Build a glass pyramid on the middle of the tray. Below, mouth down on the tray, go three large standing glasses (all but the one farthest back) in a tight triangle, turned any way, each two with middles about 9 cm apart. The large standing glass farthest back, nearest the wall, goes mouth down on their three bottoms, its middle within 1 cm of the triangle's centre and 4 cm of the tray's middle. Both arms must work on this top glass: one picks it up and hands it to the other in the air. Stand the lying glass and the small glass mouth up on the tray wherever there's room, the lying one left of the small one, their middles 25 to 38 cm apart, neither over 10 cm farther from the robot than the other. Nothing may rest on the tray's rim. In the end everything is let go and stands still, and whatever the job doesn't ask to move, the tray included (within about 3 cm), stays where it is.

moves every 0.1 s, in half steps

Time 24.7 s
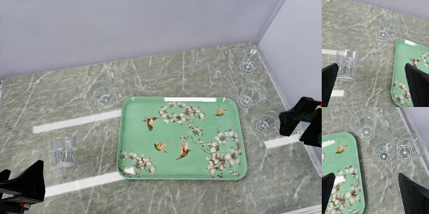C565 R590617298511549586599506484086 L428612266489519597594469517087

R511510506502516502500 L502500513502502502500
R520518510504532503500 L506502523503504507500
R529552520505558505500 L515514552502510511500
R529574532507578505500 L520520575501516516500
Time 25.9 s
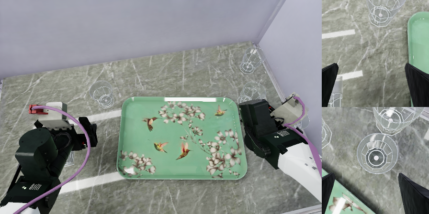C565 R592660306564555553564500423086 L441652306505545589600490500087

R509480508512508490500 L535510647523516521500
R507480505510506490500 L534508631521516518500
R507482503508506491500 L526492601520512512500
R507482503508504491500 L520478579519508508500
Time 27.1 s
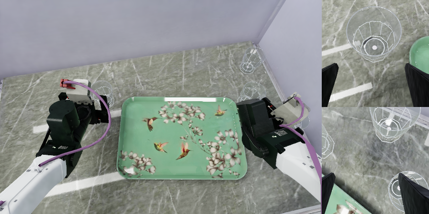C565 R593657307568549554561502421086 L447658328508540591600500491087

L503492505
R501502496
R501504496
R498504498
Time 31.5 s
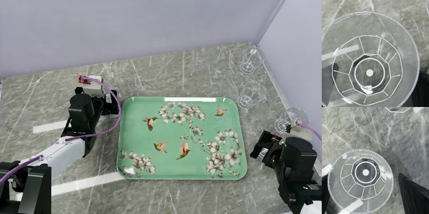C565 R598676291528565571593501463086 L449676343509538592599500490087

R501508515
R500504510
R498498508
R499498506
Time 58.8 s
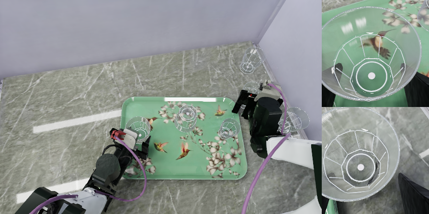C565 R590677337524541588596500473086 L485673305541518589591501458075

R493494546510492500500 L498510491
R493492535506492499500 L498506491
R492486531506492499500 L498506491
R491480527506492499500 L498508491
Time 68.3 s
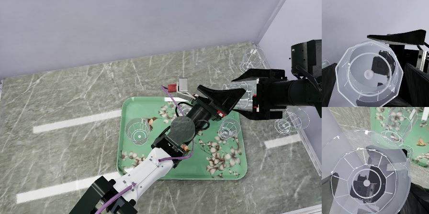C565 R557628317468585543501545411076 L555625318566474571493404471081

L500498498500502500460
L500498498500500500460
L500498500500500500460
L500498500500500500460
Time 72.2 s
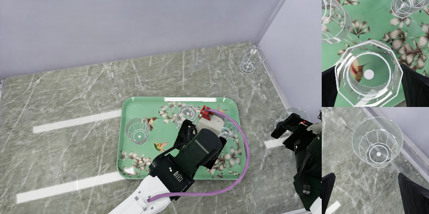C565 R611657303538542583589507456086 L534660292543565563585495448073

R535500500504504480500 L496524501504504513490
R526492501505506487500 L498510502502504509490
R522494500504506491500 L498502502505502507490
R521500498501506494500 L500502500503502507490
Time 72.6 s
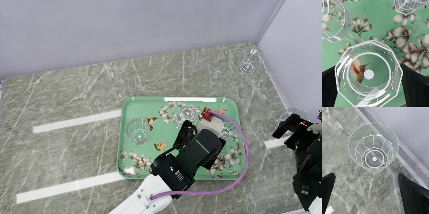C565 R613656304539538584590503457086 L534662293541566563585497447073

R519504496501506494500 L500502500503502505490
R517504495499506496500
R511504496
R507500497 L503502496
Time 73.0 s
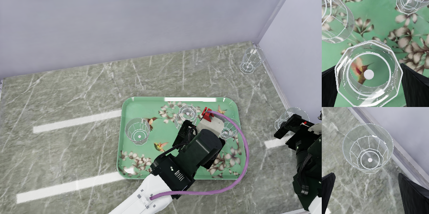C565 R615656304541537583589501455086 L533662293540566564585499447073

R504500499
hold
hold
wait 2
R503498515508500500500 L500508512
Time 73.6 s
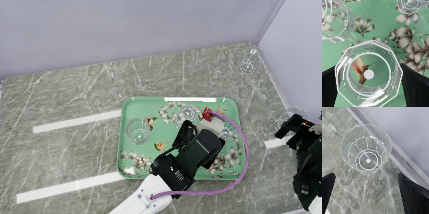C565 R615656304542537583589501454086 L533662293540566564585500447073

R509496530515500497500 L499516524500502500490
R519524550515500497500 L499524528
R524546564513498496500 L500528531
R527558562511498498500 L499520528
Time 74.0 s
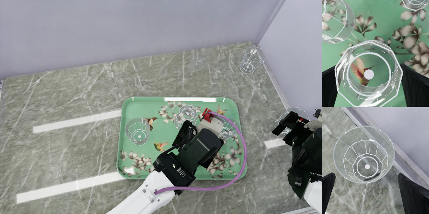C565 R618665309544538581588500453086 L533668295538568563584502446073

R522554557509496498500 L499512524503500493490
R515526550513496498500 L501506516503500493490
R509512547513494498500 L502504509501500494490
R506498542513494498500 L499508506
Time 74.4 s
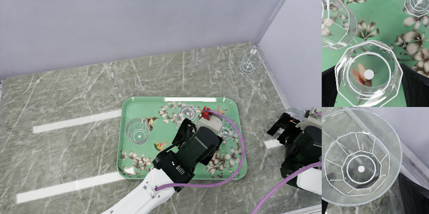C565 R621677312544542579587499452086 L533668297539566564585501447073

R505494540513494498500 L496512501
R503484537513494498500 L496510501
R501476535513494498500 L496506501
R500472533511494498500 L496506501
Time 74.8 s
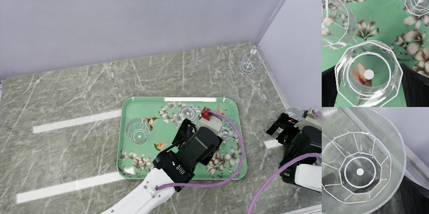C565 R622679313545541580587499451086 L533669297539566564585502447073

R498470530511494498500 L496506501
R497474528508494500500 L496506501
R497476526508494500500 L494508501
R498480522508494500500 L494506499
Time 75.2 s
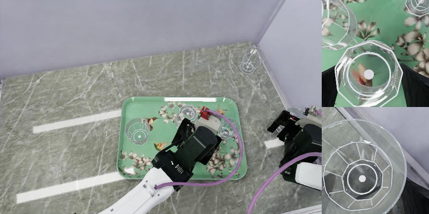C565 R622677315544538581588500452086 L533669297540566564585500447073

R495488513504494501500
R495494505
hold
L498502498
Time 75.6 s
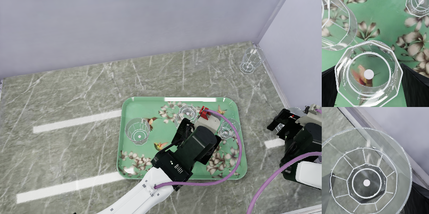C565 R622676317542537583589501454086 L533669297540566564585500447073

hold
L498502498
hold
L498502498
R503502496 L498502498
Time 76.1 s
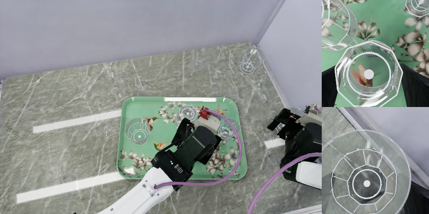C565 R622675317542537583589501454086 L533669297540566564585500447073

R501504496 L498502498
R500504498
hold
hold
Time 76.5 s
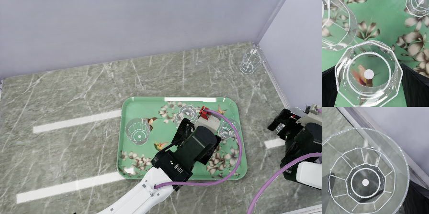C565 R622676316542538582589501454086 L533669297540566564585500447073

hold
hold
R500500502500500500460 L498502498500500502514
R500500502500500500460 L498502498500500502514
R500500500500500500460 L498502498500500500514
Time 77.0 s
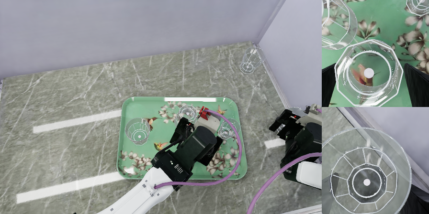C565 R622676316542538583589501454076 L533670297540566563585500447085

R500500500500500500460
R498500500500500500460
L502496500
L504494503
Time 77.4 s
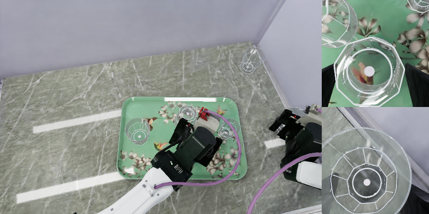C565 R622676316542538583589501454076 L532671297539567563585501447086

R499500496498500500490 L502490500
R499498494496502501490 L502484500502500498500
R496490489493502505490 L500476498500500500500
R494482487491502506490 L499466496
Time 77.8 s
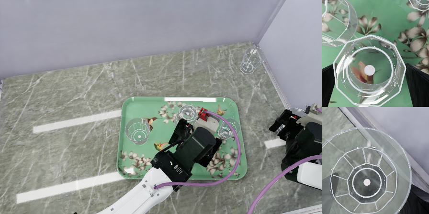C565 R621675315542540582589501454076 L532671296539568563585501447086

R480464486492504521490 L497450493
R466452487496508534490 L498430491
R429442486498512563490 L507402495504500491500
R395442484498516587490 L515378499505500483500
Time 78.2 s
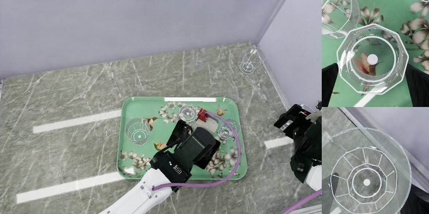C565 R618664315539543581586514451076 L530669295537570561585502447086

R367444481492518604490 L531372508508498469500
R356448475485520611490 L539382511506496458500
R357450469476522616490 L539402511503496452500
R360450465470524616490 L542414516502496449500
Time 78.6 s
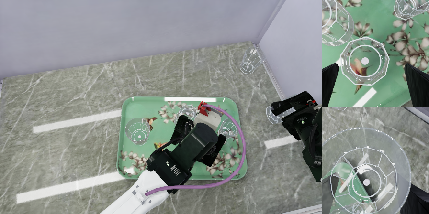C565 R600649316520556580568551447076 L534658295545564562585491447086

R362442464462528615490 L541416520502496445500
R362434466460528613490 L539416520501496443500
R366426468455528607490 L542414516499496439500
R371428473451528605490 L546408517501498433500
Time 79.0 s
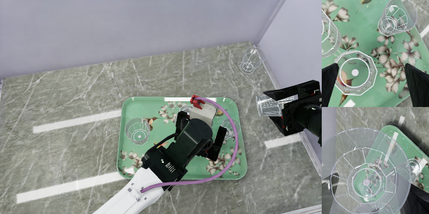C565 R583633314497568573531570436076 L538654297556555562582472450086

R386444476450524592490 L548398517500500425500
R400452479452522580490 L550388518502502417500
R426470484462516560490 L552374516500504406500
R445482489471510543490 L554362516499506396500
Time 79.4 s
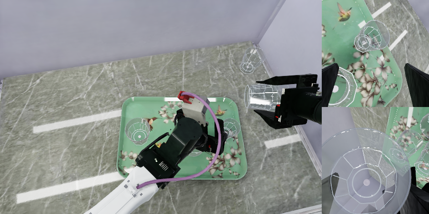C565 R571623314478574564502566425076 L544647299570536562569445453086

R465498493481506527490 L552356514499510388500
R476506497485502515490 L548360513498514384500
R482508499490500510490 L542384514493518387500
R485508501493498507490 L534410513490520392500
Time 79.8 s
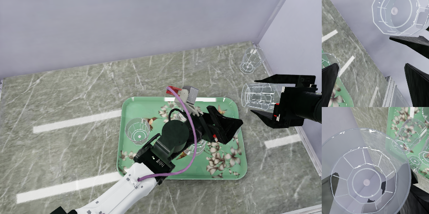C565 R569622313475575562496563422076 L550631303580499559533418453086

R485508501493498507490 L526434511489520406500
R487510502493498505490 L519432510494518415500
R487508502493498505490 L513428509500514435500
R492504500 L507434505505510450500
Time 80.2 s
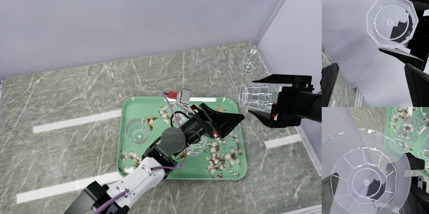C565 R567623313473576559495560420076 L554631305580477556502409460086

R496500499 L502444502506508467500
L502456502506504479500
L502472502505502487500
L501478504506502491500
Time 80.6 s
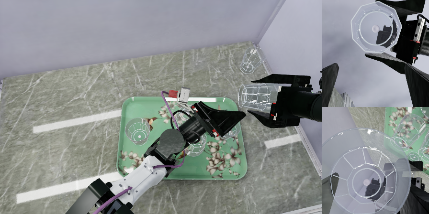C565 R567623313472576559495560420076 L554627305578470554493409459086

L501480504505502493500
L501482504505502493500
L501488504503502494500
L500496502
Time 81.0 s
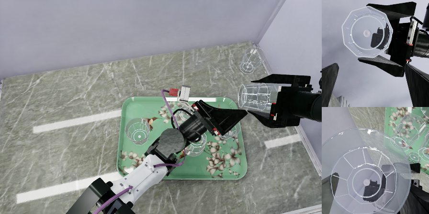C565 R567623313472576559495560420076 L554624305577466553490410457086

hold
hold
hold
hold
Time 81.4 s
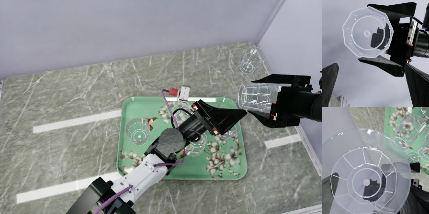C565 R567623313472576559495560420076 L554624305578466553490410457086

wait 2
L509502508497502504500
L517506516495506505500
L530498532495508505500
L538498546493508507500
L540502546492506509500
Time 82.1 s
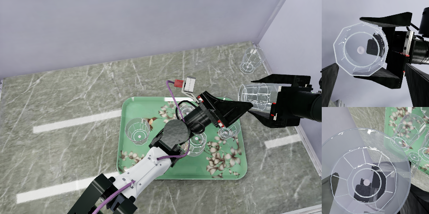C565 R567623313472576559495560420076 L558620310579463550487412455086

L537506542490502508500
L531510530490502508500
L528508524493500507500
L521508516493500505500
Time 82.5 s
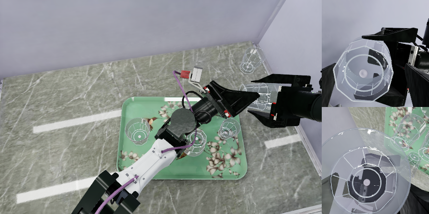C565 R567623313472576559495560420076 L562618314579464549487411456086

L518506512495500505500
L515510507495500505500
L511512504495500505500
L510512502495500505500
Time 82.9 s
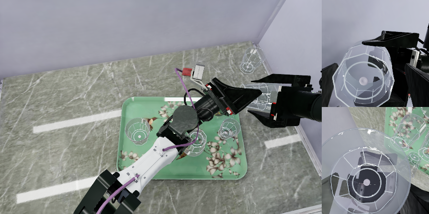C565 R567623313472576559495560420076 L563617316579464549487411456086

L508514500495500505500
L508512500495500503500
L508512500495500503500
L508510500
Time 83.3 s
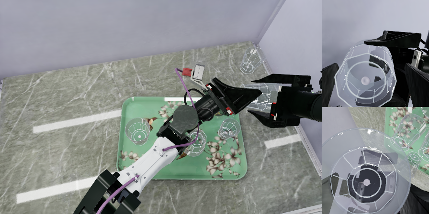C565 R567623313472576559495560420076 L563618316580465550488411457086

L506508499
L507504497
L504502499
hold
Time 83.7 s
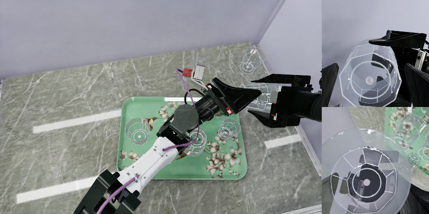C565 R567623313472576559495560420076 L563619316580467550489410458086

hold
hold
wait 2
L500496498500500500460
L500498498500500500460
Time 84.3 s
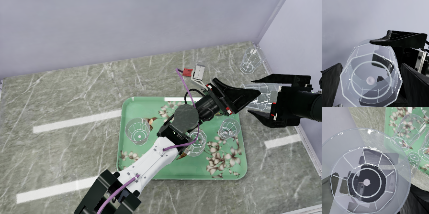C565 R567623313473576559495560420076 L563619316580467550489410458073

L500498498500500500460
L500498500500500500460
L500498500500500500460
L500498500500500500460
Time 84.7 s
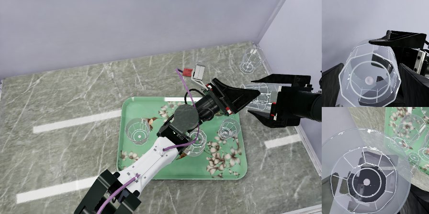C565 R567623313473576559495560420076 L563619316580467550489410458070

hold
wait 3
R500500500500500500514
R500500500502500500512
R500500500500500500511
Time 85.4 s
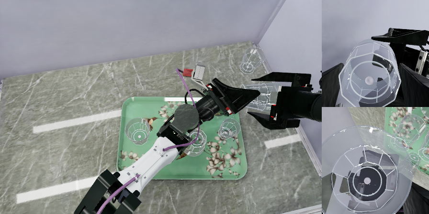C565 R567623313473576559495560420085 L564620316580468550490409459070

L498496498
L496492497
L496490499
L496490497
R501498494 L494494501
R504496491 L491496502
R508490481498498500500 L486506508
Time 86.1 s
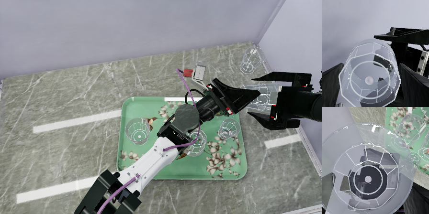C565 R567622313473576559495560420086 L564620316580468550490409459070

R513486474 L484514511504500499490
R520474469498496498500 L475534516506498511490
R532458470503496496500 L461554521506492523490
R541464500518490481500 L436570514509488551490
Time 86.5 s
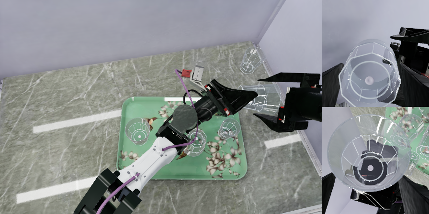C565 R570618311473575561497562422086 L562625317581471551494409458070

R543480529533482466500 L416574502512486574490
R545516566543472443500 L390540479523496592490
R550538601555466427500 L373488460534508598490
R560568621555462413500 L364466445542524600490
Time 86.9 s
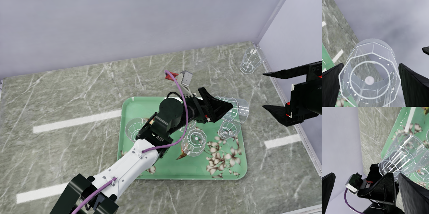C565 R575618317480567571521574436086 L547637316584505554533417455070

R564584634553460404500 L357484436540534601490
R568590643550460400500 L357520428533546604490
R570586646549460395500 L354554421527554605490
R571580650545460393500 L360562424526562601490
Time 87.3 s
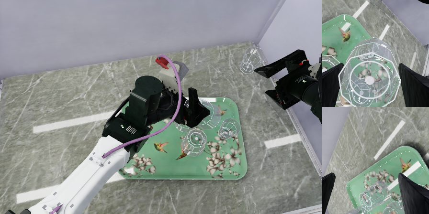C565 R583633335490559580563566459086 L528634311583534545556449435070

R573576652543460390500 L365544427529568593490
R572574654541464392500 L387534440532568579490
R571570652541468392500 L406536447532564569490
R563554638539474402500 L433552457524554555490
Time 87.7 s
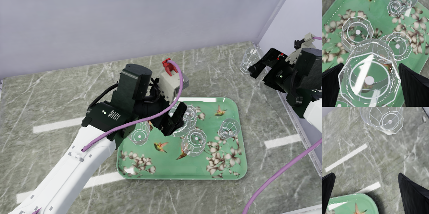C565 R592651354499551586593533481086 L514639306574559531550482415070

R557534627539480412500 L449566468516544546490
R542506600535486433500 L459574480511532539490
R528492577529492453500 L470578488508526534490
R515482550520498471500 L480584490505520529490
